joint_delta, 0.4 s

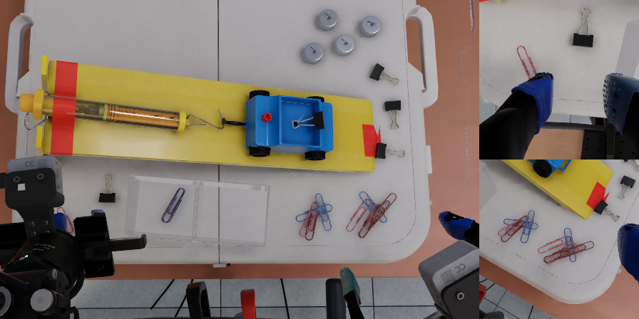R joints -41 28 12 110 15 26 -3, 195 -175 142, 69 37 -62, 49 -87 3, 99. L joints -2 -32 36 103 -35 42 44, 221 153 84, 40 4 -92, 10 -99 0, 35. Camera 204 -35 638, 16 3 -99, 1 -100 -2

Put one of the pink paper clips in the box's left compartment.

R500500500500500500500499 L559565372460513528495508
